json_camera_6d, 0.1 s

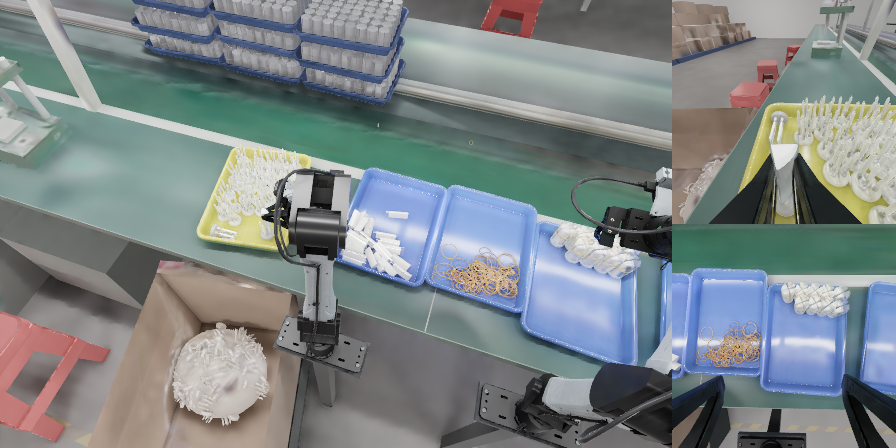R 528 27 707, 13 11 99, 95 26 -16, 98. L -170 -24 978, -97 4 23, 10 -83 55, 16. Camera 923, -1 -55 -84
{"right": {"position": [0.528, 0.027, 0.707], "rotation": [0.270, -0.961, 0.066, 0.954, 0.257, -0.156], "gripper": 0.098}, "left": {"position": [-0.170, -0.024, 0.978], "rotation": [-0.215, -0.560, -0.800, 0.095, -0.827, 0.553], "gripper": 0.016}}

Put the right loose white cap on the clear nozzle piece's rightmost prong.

{"right": {"position": [0.528, 0.027, 0.707], "rotation": [0.270, -0.961, 0.066, 0.954, 0.257, -0.156], "gripper": 0.098}, "left": {"position": [-0.170, -0.021, 0.983], "rotation": [-0.213, -0.562, -0.799, 0.098, -0.826, 0.555], "gripper": 0.012}}
